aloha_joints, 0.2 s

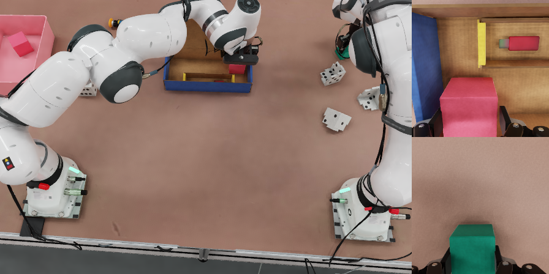R joints 36 41 -39 -109 37 136 -48, 620 -532 42, 0 0 -100, 41 -91 0, 51. L joints -56 59 4 -63 4 126 123, 514 -81 59, 14 1 -99, -4 100 0, 67. Camera -302 3 1166, 39 1 -92, 7 -100 2
[-0.970, 1.025, 0.078, -1.094, 0.068, 2.191, 2.152, 0.76, 0.631, 0.718, -0.682, -1.899, 0.652, 2.365, -0.834, 0.57]

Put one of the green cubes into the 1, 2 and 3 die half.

[-0.970, 0.999, 0.077, -1.109, 0.068, 2.181, 2.152, 0.76, 0.649, 0.685, -0.707, -1.909, 0.626, 2.341, -0.820, 0.12]
